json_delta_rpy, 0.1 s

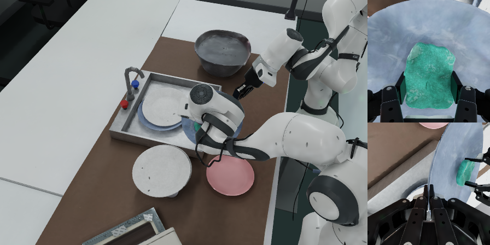R 368 -95 252, 46 30 -84, 36 80 48, 4. L 452 14 207, 2 -42 -91, 75 -60 29, 57. Camera 301 799 1192, 19 -60 -77, -96 -29 0

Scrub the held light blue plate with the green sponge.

{"right": {"position": {"x": -0.2, "y": -0.5, "z": -0.6}, "grip": 0.00}, "left": {"position": {"x": -4.5, "y": -6.9, "z": 1.7}, "rotation": {"roll": -0.5, "pitch": 0.1, "yaw": -0.1}, "grip": 0.19}}
